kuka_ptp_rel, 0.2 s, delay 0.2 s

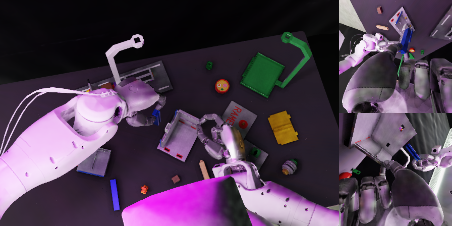R joints 10 -39 37 100 -94 -59 -13, 416 -110 93, 69 65 -32, -68 73 0, 4, tips -43 -88 194, -42 -98 194, -28 -77 98, -6 -78 91, 12 -85 82. L joints 108 -41 -26 99 -84 9 2, 438 14 204, -12 -23 -97, 83 -56 3, 16, tips -44 85 193, -44 109 193, -26 79 99, -6 81 93, 13 87 83. Camera 172 34 1059, 29 -6 -96, -21 -98 0

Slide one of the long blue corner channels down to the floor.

R: GRIP(0.0)
L: PTP_REL {A1 -1.58, A2 3.64, A3 0.32, A4 -4.07, A5 0.13, A6 -0.38, A7 0.20}
L: GRIP(1.6)
